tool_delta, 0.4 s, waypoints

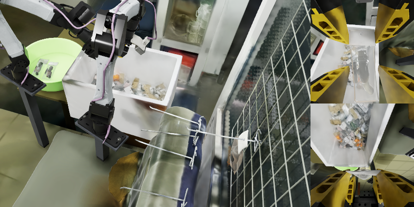R -59 813 974, -26 96 2, -11 -1 -99, 55. L -125 832 978, 74 67 -9, -11 -1 -99, 60. Camera 1300, 9 76 64, 99 -12 0

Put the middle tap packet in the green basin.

R500500500500500500494 L493500503500498499482
